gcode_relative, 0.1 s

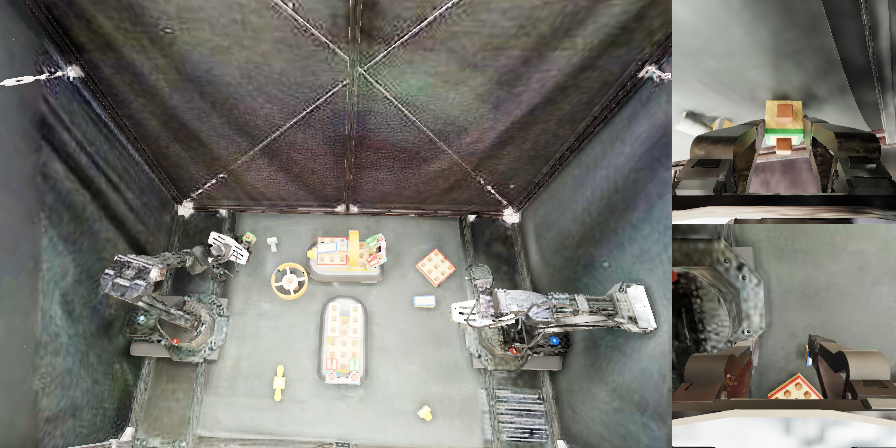R 1 -333 199, 0 0 -100, 0 100 0, 45. L 300 348 25, 55 -31 -77, 49 87 0, 31. Camera -219 19 1228, 44 2 -90, 3 -100 0

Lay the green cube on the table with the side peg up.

T1 G91 G1 X0.0 Y0.0 Z0.0 A0.0 B0.0 C0.0 S45.0
T2 G91 G1 X-0.1 Y-2.2 Z8.6 A-0.5 B0.2 C0.1 S0.0
